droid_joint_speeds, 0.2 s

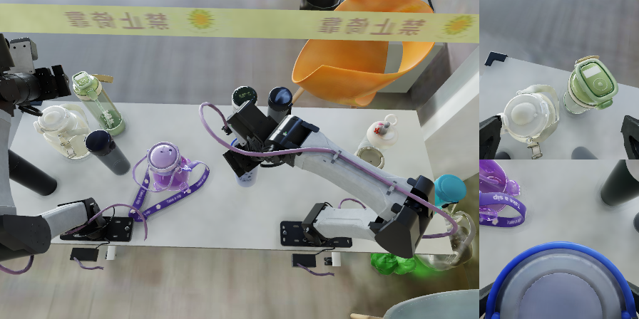R joints 54 66 61 -58 6 12, 171 -104 215, 34 30 -89, 66 -75 0, 80. L joints 14 64 76 -58 0 0, 289 382 328, 67 16 -72, 24 -97 0, 90. Camera -177 -99 926, 42 1 -91, 3 -100 0

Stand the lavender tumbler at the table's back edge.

[-0.51, 0.09, 0.18, -0.08, -0.13, -0.21, 0.56, 0.00, 0.00, 0.00, 0.00, 0.00, 0.00, 0.00]
